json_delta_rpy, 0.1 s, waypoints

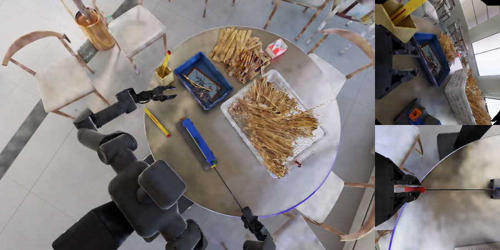R 287 -460 71, 1 16 -99, 100 -9 0, 20. L 422 420 128, 82 -24 -53, -40 -89 -22, 41. Camera 182 -24 1450, 13 16 -98, 78 -62 0

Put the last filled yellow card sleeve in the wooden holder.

{"right": {"position": {"x": -0.3, "y": -0.2, "z": -0.1}, "rotation": {"roll": -0.1, "pitch": -0.1, "yaw": 0.1}, "grip": 0.11}, "left": {"position": {"x": -34.5, "y": -63.4, "z": -32.8}, "rotation": {"roll": 6.0, "pitch": 9.2, "yaw": -15.1}, "grip": 0.39}}
